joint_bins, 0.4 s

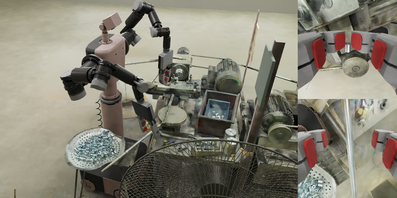R joints 17 77 126 80 -64 36 -13, 395 -213 129, 21 10 -97, 87 -47 14, 106. L joints 131 -98 45 80 25 67 -39, 327 267 225, -2 0 -100, -25 -97 0, 11. Camera 851 -1469 1318, -29 77 -56, 94 35 0

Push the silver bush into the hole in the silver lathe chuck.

128 128 128 128 128 128 128 255 127 135 122 119 133 141 150 26
